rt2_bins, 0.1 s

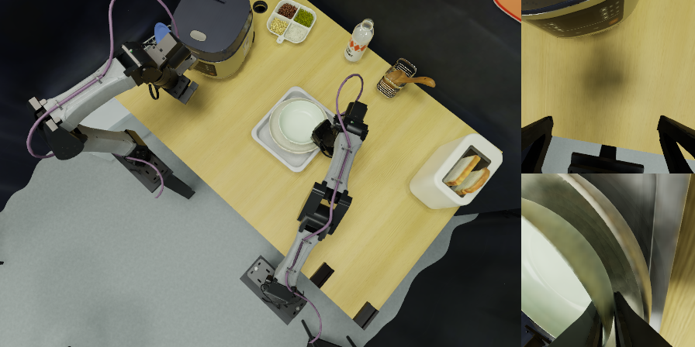R 450 -83 55, -6 45 -89, -8 -89 -45, 9. L 250 317 202, 30 14 -94, 11 -99 -11, 89. Camera 76 -178 1072, 15 14 -98, 68 -74 0

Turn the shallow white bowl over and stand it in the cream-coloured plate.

0 128 128 128 128 128 128 255 128 128 128 128 128 128 1
